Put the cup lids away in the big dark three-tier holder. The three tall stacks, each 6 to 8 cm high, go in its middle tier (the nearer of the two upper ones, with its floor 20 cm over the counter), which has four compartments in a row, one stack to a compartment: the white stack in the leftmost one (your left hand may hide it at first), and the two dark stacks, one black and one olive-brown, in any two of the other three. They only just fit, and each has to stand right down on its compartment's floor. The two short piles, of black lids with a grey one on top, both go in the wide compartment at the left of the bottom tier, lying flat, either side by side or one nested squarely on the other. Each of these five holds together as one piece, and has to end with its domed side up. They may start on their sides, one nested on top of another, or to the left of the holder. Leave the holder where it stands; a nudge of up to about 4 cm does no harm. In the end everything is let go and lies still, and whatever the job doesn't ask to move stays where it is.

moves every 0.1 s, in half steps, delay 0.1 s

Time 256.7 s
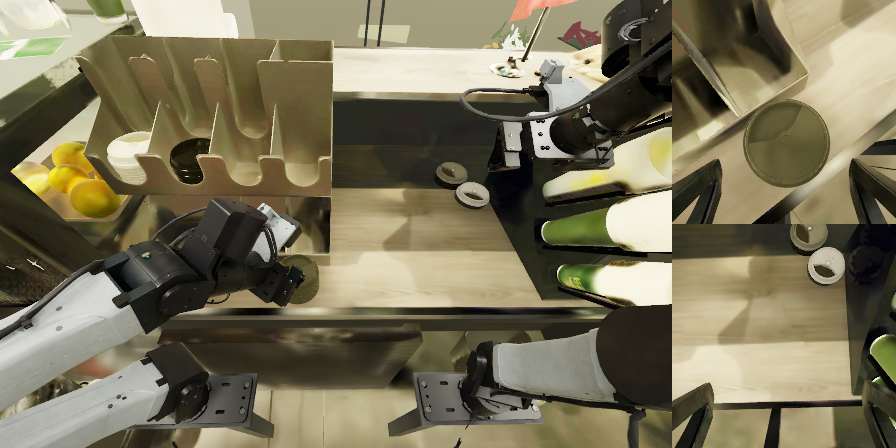C550 R577570338500588547600500499098 L479614318538574555582501443091

L515556520491502505507
L512564516491504505500
L510556513494504504500
L508544512
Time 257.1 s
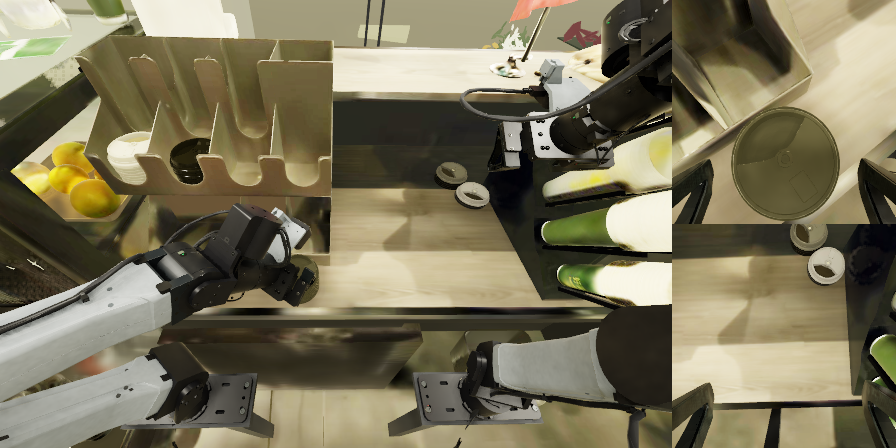C550 R577570338500588547600500499098 L482623322536576553582501443097

L503534508
L500528504
L501508503498502499500
L502496501503502497500
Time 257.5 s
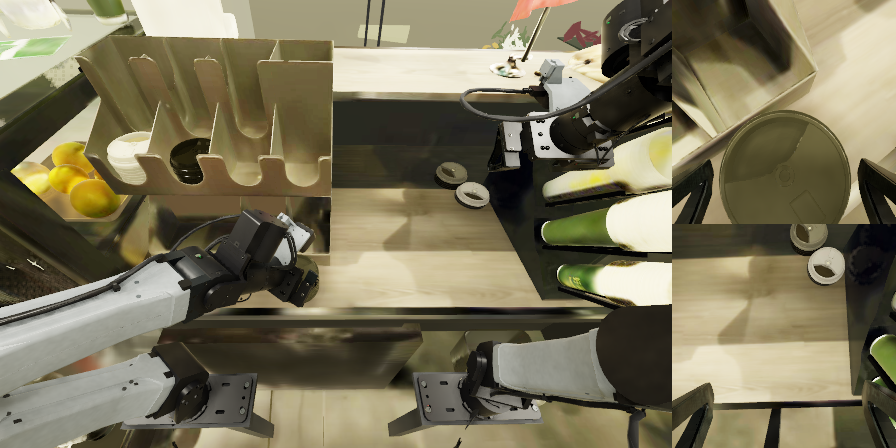C550 R577570338500588547600500499098 L483626323536577553582501443097

L502494501
L502494501
L499496502
hold
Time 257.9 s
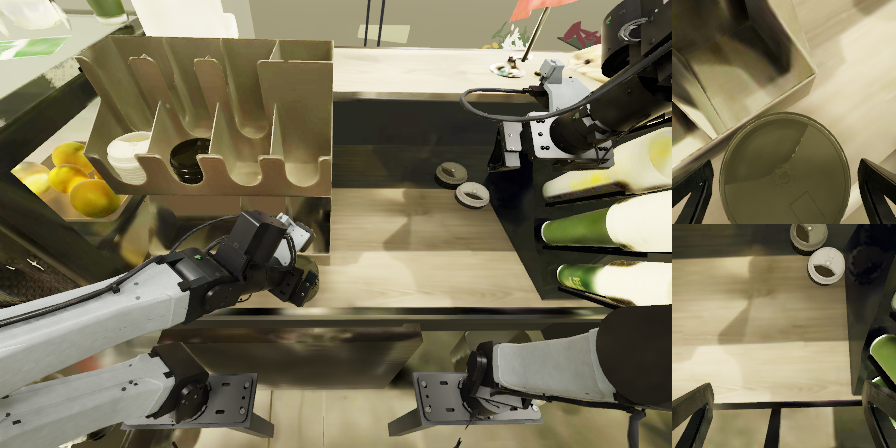C550 R577570338500588547600500499098 L483626323537576554582501443097

hold
L500496500500502500495
L500496500500502500495
L500498500500502500490
L502498501500502500490
L500498500500502500490
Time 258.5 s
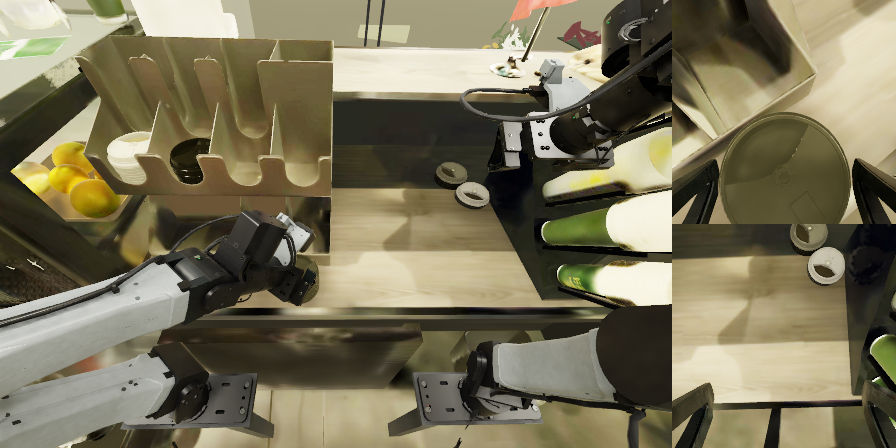C550 R577570338500588547600500499098 L483626323537576554582501443085

L500498500500502500490
L500498500500502500490
L500498500500502500490
L500498500500502500495
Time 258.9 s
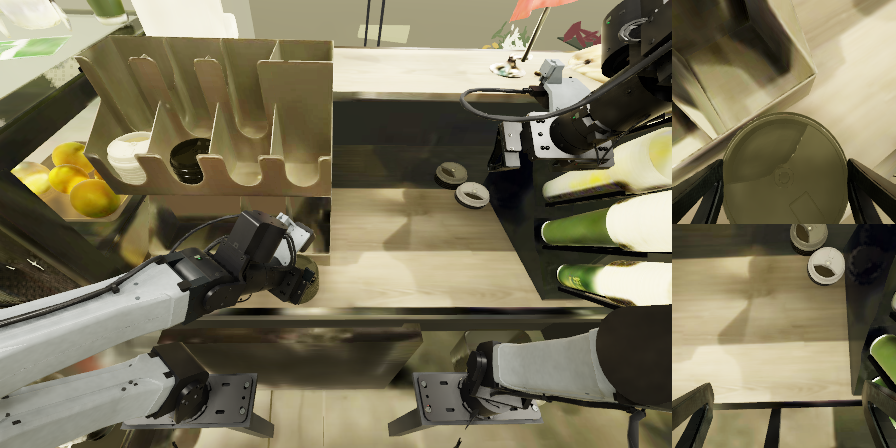C550 R577570338500588547600500499098 L483626323537576554582501443081

L500470500500502500495
L500442500500502500495
L504404506502500496505
L513370519508498492500
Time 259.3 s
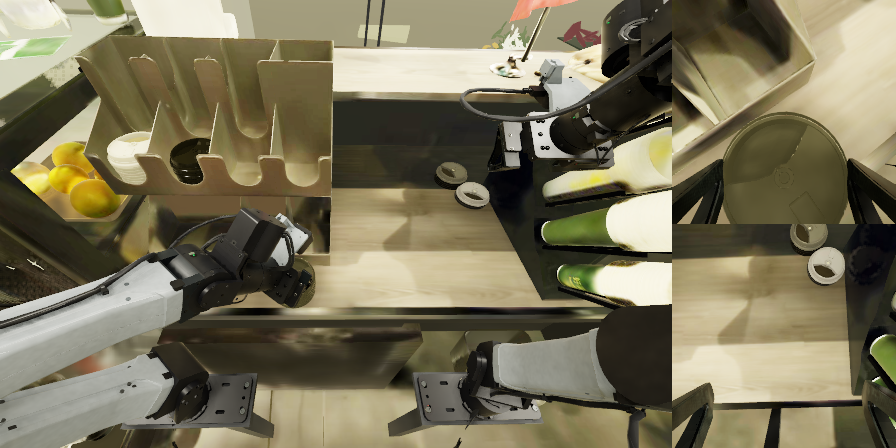C550 R577570338500588547600500499098 L481623320534580549582501442081

L509346524509492491500
L499338522507486490500
L488336521505480489500
L482338520503474488500
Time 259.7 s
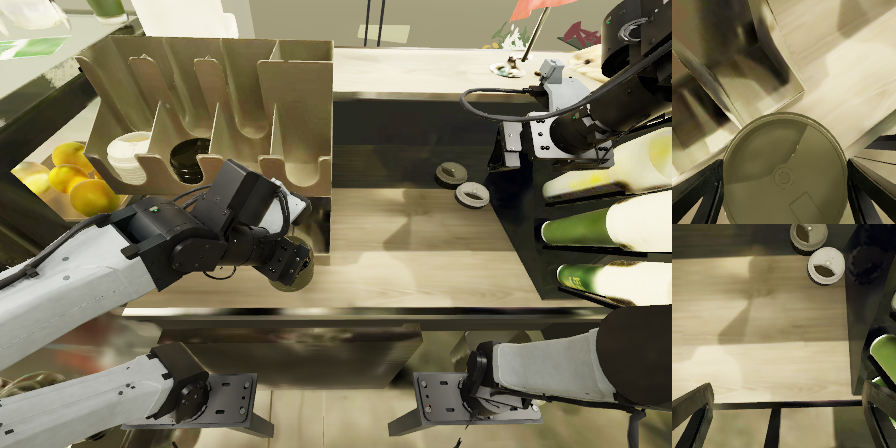C550 R577570338500588547600500499098 L481600321534580550583500444081

L478346521502470490500
L473352521502468490500
L469356521505464489500
L466358522508464488500
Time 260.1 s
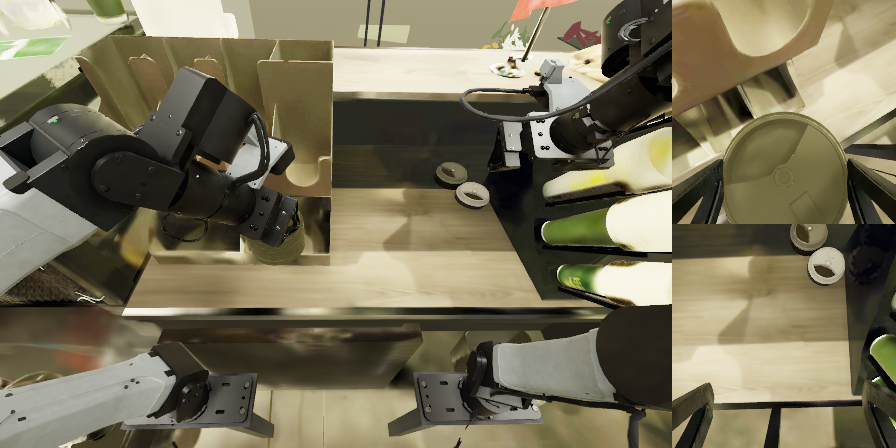C550 R577570338500588547600500499098 L477577321530580552589496455081

L463366523509462489500
L462372527511462490500
L460384541514460493500
L457396553515456496500
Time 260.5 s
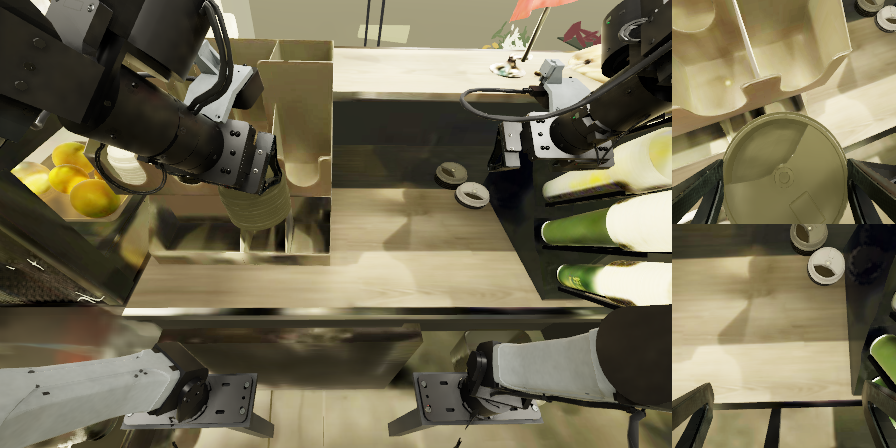C550 R577570338500588547600500499098 L471556323525577559595493470081

L456422568512456503500
L458444580508456506500
L463468582505462509500
L468484578502466510500
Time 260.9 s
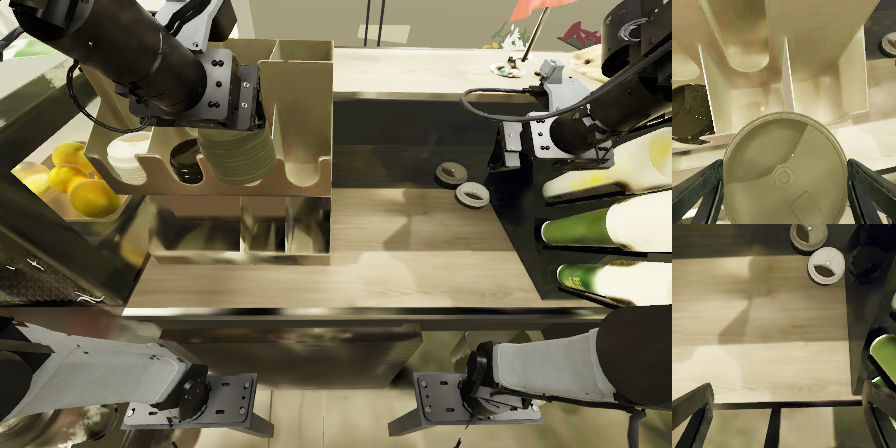C550 R577570338500588547600500499098 L467547332513575565599495486081

L474492558500476509500
L478494545501480507500
L482492531502486505500
L484492526503488503500
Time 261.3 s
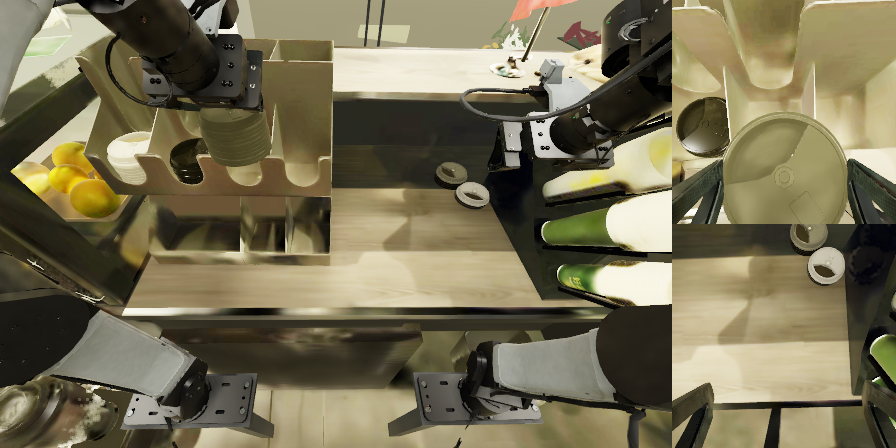C550 R577570338500588547600500499098 L464547341503577564600500496081

L487492518504490502500
L489492515504490502500
L491492511505492502500
L491492511504492502500
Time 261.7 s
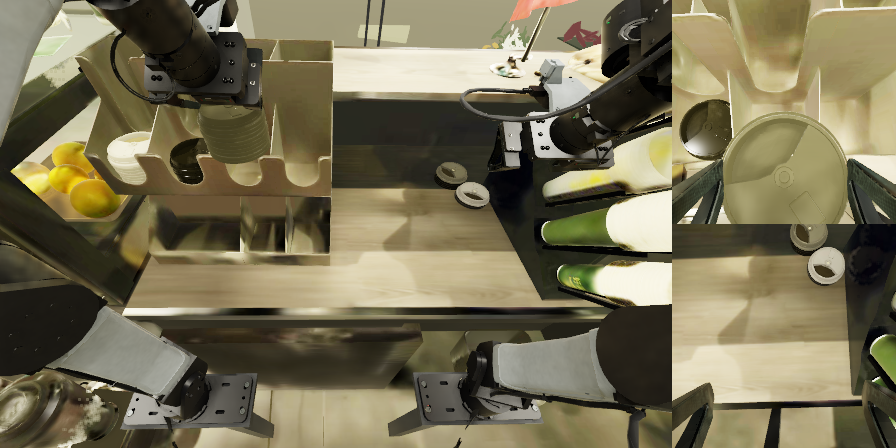C550 R577570338500588547600500499098 L464547342502577564600500497081

L491492511504492502500
L491492511504492502500
L491492509504492502500
L491492509504492502500
L491492511504492502500
L493492510504492502500
L493492510504494502500
L493492510504494502500
L493492510504494502500
L493492510504494502500
L490498526504494502500
L490506542504494502500
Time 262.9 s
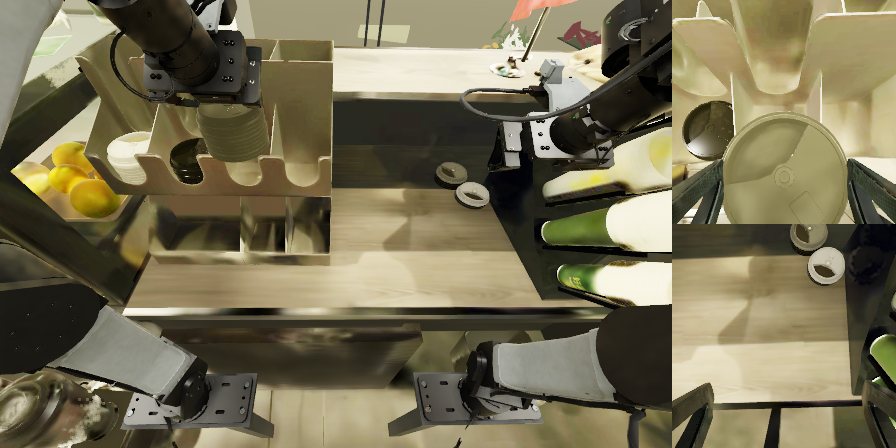C550 R577570338500588547600500499098 L463547343501577564600500498081

L492512553
L493518554
L497526551
L500530548495506502500
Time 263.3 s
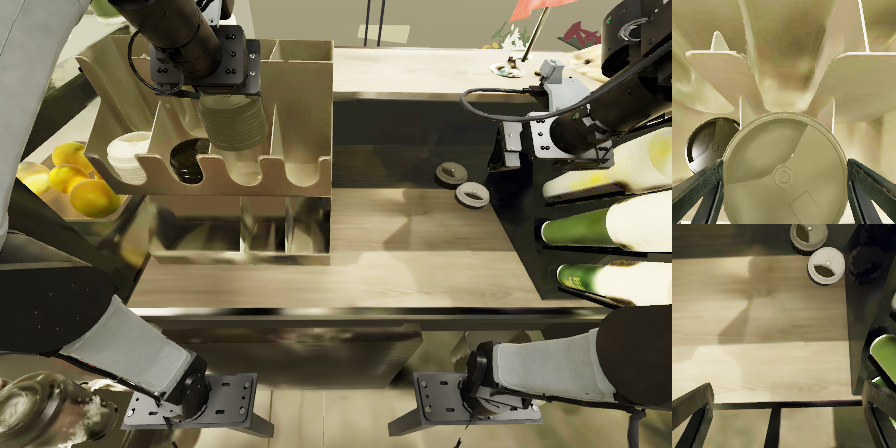C550 R577570338500588547600500499098 L461548352498575566600501503081

L504540530496506500500
L503554517495506502500
L504564502493506501500
L500552489
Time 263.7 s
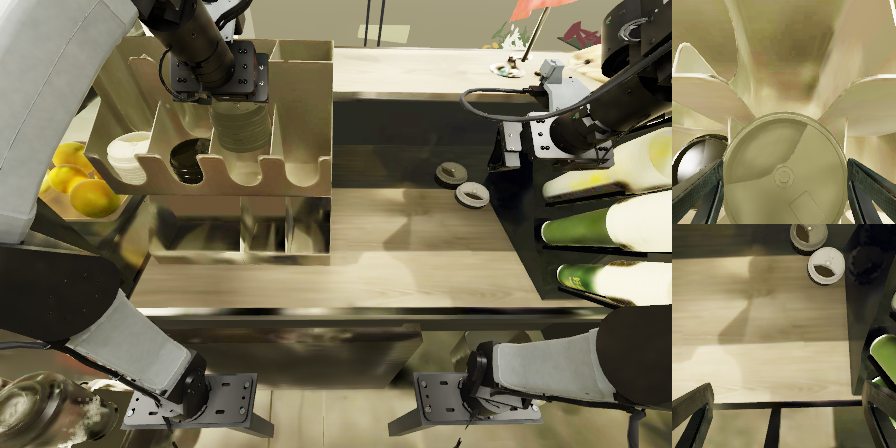C550 R577570338500588547600500499098 L462556358498577564600502502081

L498542484
L499550487
L500552491
L499550493
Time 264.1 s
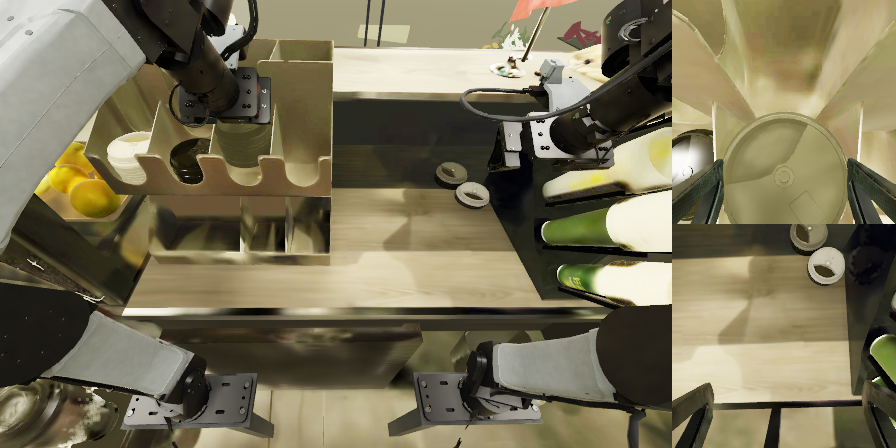C550 R577570338500588547600500499098 L462563357499576565600501501081

L500530491
L498514490
L498504490
L498504490
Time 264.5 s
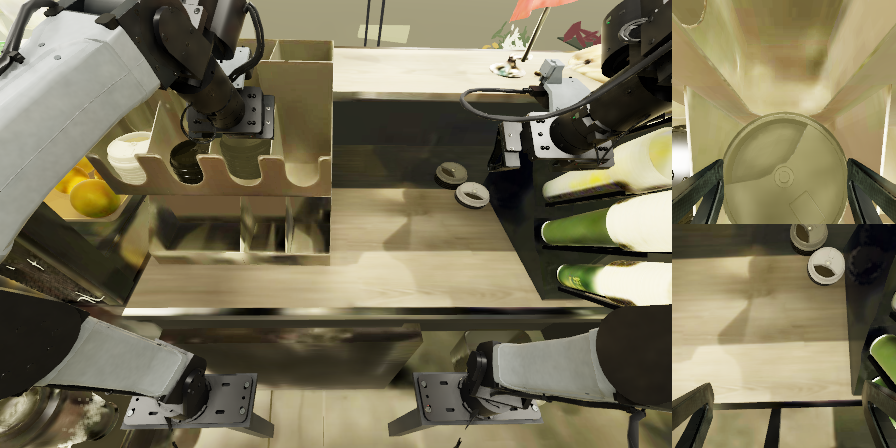C550 R577570338500588547600500499098 L462567357499576565600501501081

L497502492
L497502492
L497502492
L497502492
L497502492
L497502492
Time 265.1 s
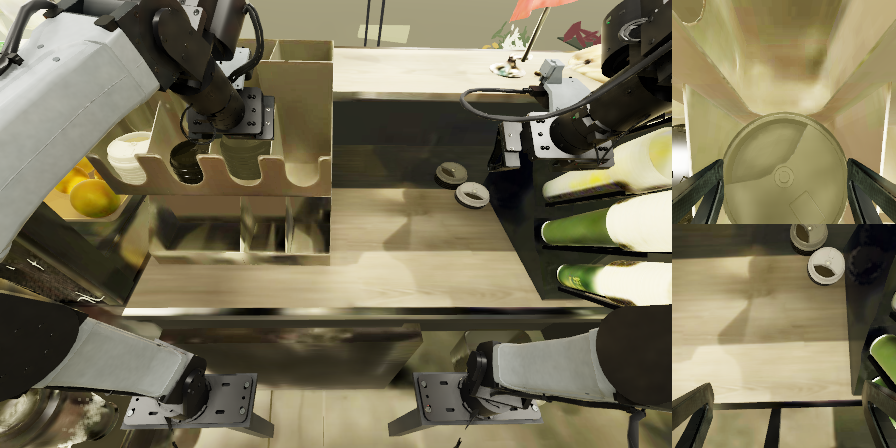C550 R577570338500588547600500499098 L462568357499576565600501500081

L498500495
L497500497
hold
L498502499500500500514
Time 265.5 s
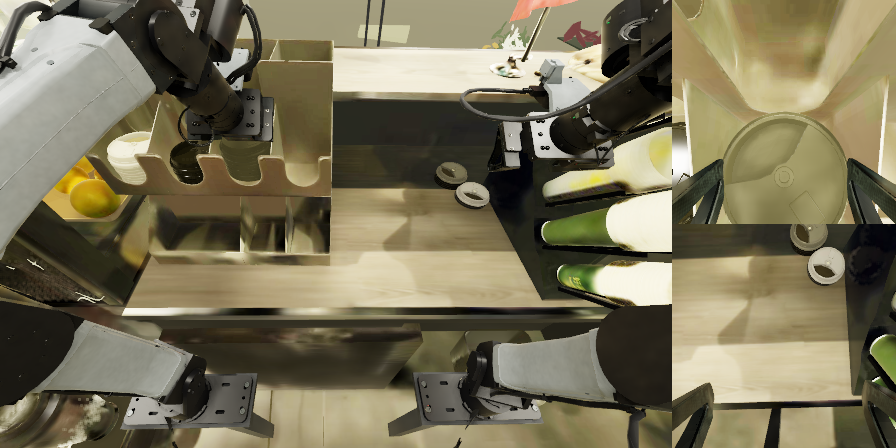C550 R577570338500588547600500499098 L462567356500576565600500499081

L498502499500498500506
L496502498
L496516505496498505500
L496516505496498505500
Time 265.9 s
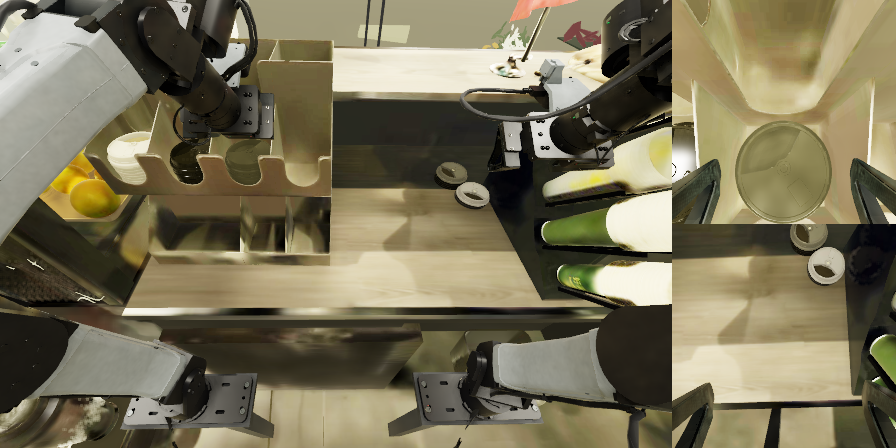C550 R577570338500588547600500499098 L462566355502575566600499499087

L496516505496498505500
L496514505496498505500
L496514505496498505500
L496514505496498505500
L496514505496498505500
L496514505496498505500
L496514505496498505500
L496514505496498505500
L498512505496498505500
L497512503
L497510503
L497510503
L497510503
L497510503
L497510503
L497510503
L497508503
L497508503
L497508503
L497508503
L497508503
R504516520 L497490497
R509532539500502500500 L497474492
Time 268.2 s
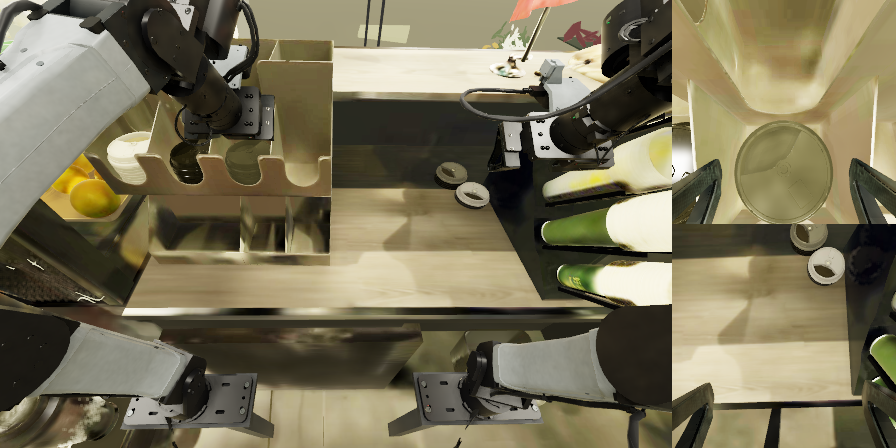C550 R577569339500588548600500499098 L462566355501576565600500499085

R517564569500504500500 L499452469
R520590588497506501500 L498432445507498499500
R522608598497508501500 L477420424511496494500
R522614602500510500500 L453414409516494488500
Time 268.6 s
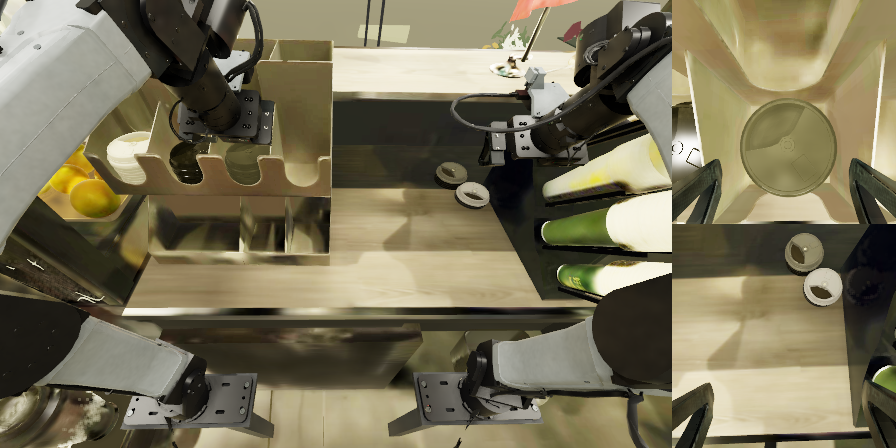C550 R581580355502585553600499498098 L461566349497582557600505498085

R522618602505510498500 L419420402519492482500
R521620601507512499500 L398432409521492479500
R519624596510512498500 L403460413516494483500
R519624596512512499500 L423482422513500486500
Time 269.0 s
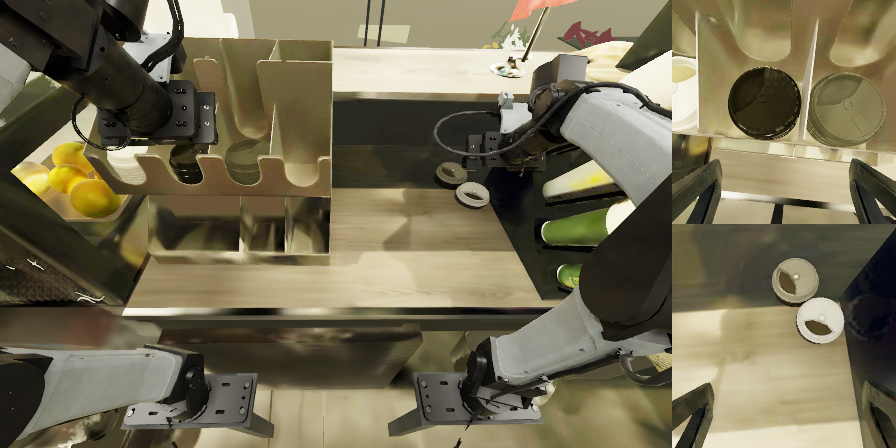C550 R586597375506578562600497494098 L439558334489579561599502514085

R519622590516512498500 L442488433513502490500
R517616589518514499500 L453488439517502492500
R514602581517514501500 L470484449518504495500
R510590577519514502500 L479482458519504497500
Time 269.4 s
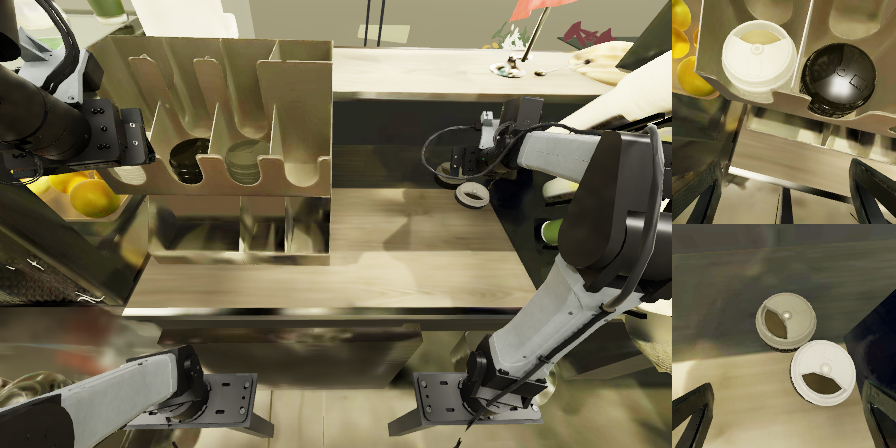C550 R590613393511567574599497488098 L423560323482578560596501527085

R508570569516512503500 L493480471520508500500
R506560564514512504500 L499480478519508502500
R503546552510510502500 L510476487520510500500
R503524547512508503500 L518474495518512499500
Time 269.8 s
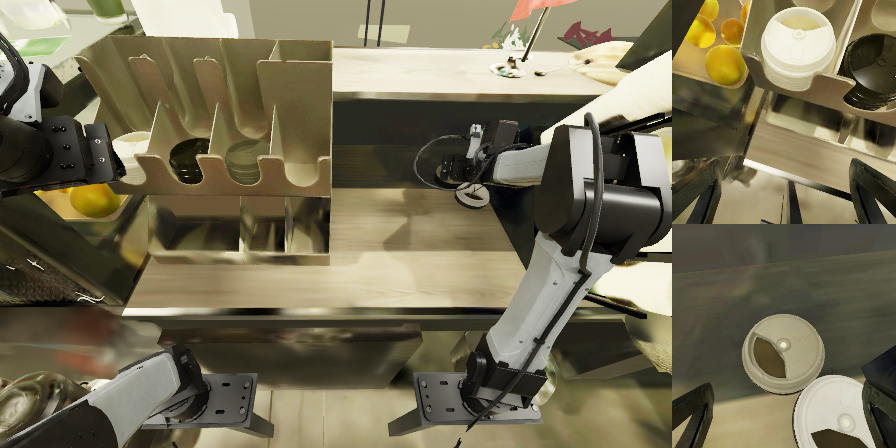C550 R592624404514560579599499483098 L417561318478577560595503531085

R503502538511506500500 L522474499518512499500
R501492533511506500500 L522474499516510498500
R500490524506504501500 L522474499517510497500
R498492519 L523474502517510497500
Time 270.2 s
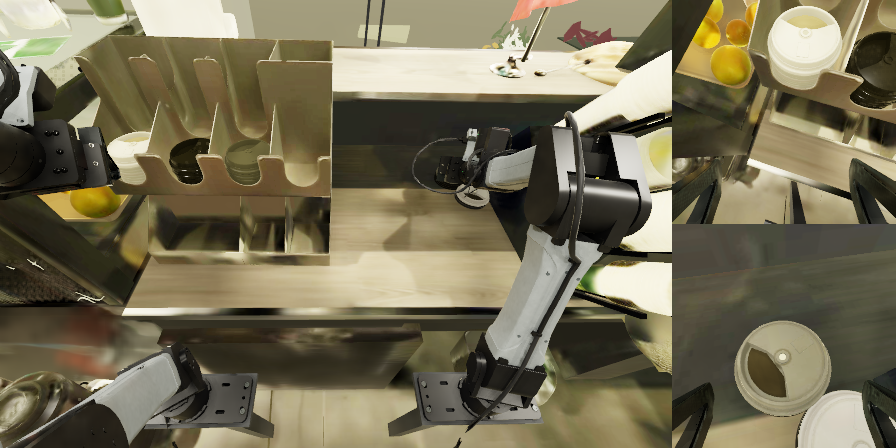C550 R593625407515557581598499482098 L416561318477577560595504532085

R497492516 L527474503517512497500
R496494514 L529474504517512497500
R497496512 L527474503517510497500
R496498509 L527474503517510497500
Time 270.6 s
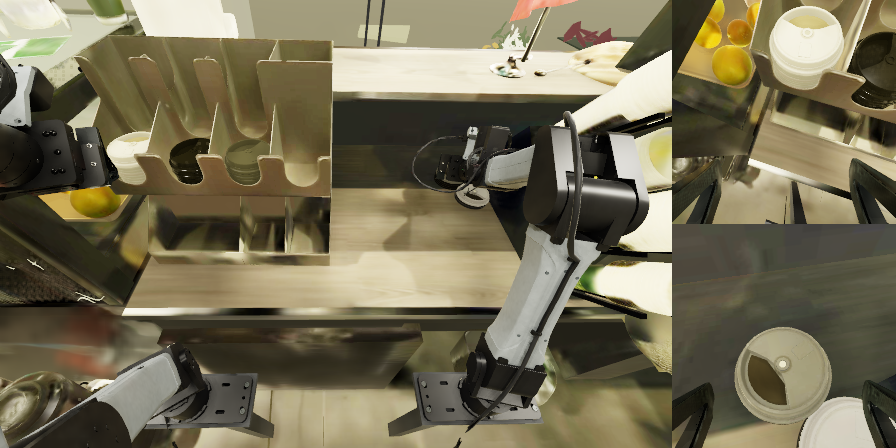C550 R593625408516556581598500481098 L416561318477577560595504531085

R497498507 L527474503517510497500
R497498507 L527474503517510497500
R497498507 L527474503517510497500
R497498507 L527474503517510497500
R497498507 L525478502514510498500
R498498505 L519486502510508498500
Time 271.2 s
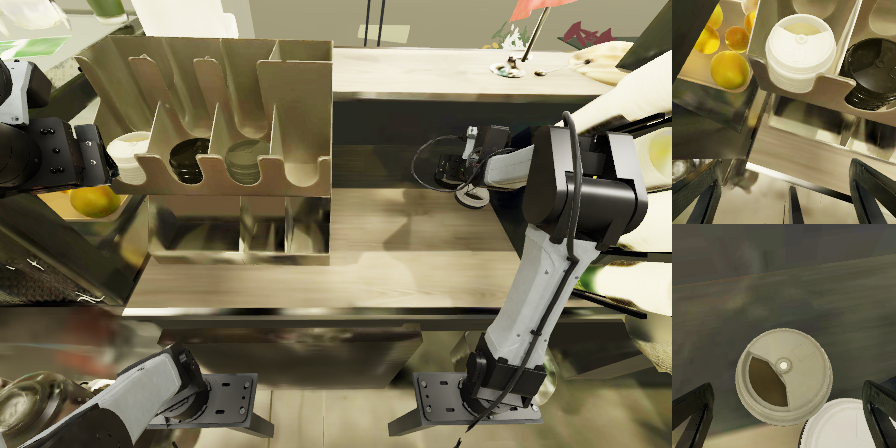C550 R593625409516556581598500481098 L418559317479574564596502529085

R498500504 L512492503505504498500
L506494505
L505496504
L505496504
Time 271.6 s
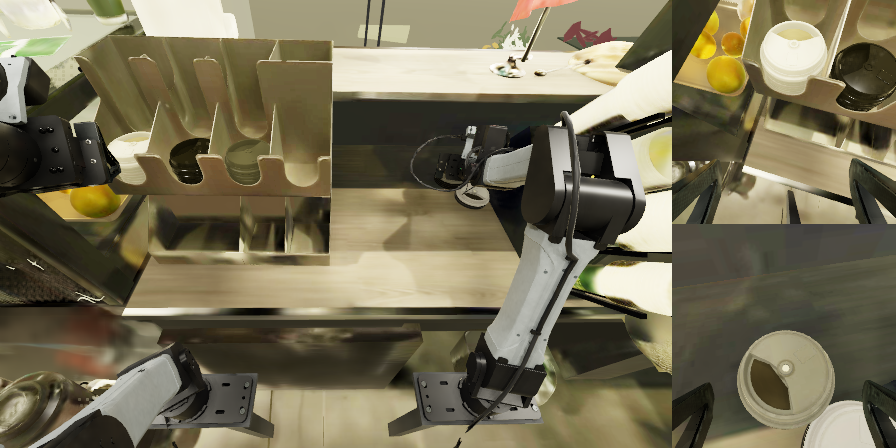C550 R593625409516556581598500481098 L419558317479573565596501529085

L505496504
L505496502
L505496502
L505496502
L505496502
L505496504
L505496502
L504496502
L504496502
L504496502
L504496502
R503512517 L504496502
R505526533 L504496502
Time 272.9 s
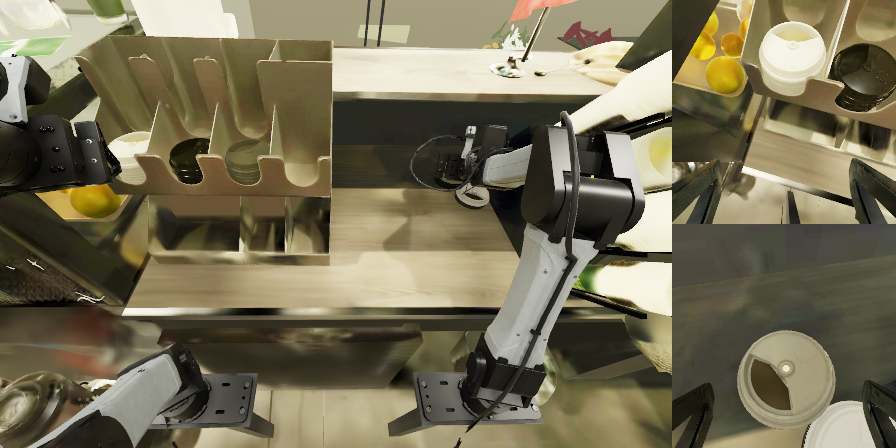C550 R593625410516556582598500481098 L419558318480573566596501528085

R507540538 L502496501
R506544536
R506532527
R504518520
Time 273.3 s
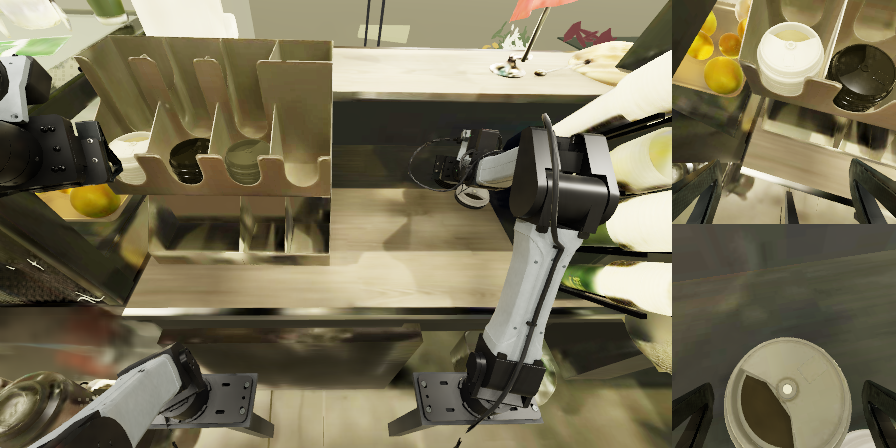C550 R594633416516557581598500481098 L419558318481573566596500528085

R502504510
R502498505
R501496503
hold
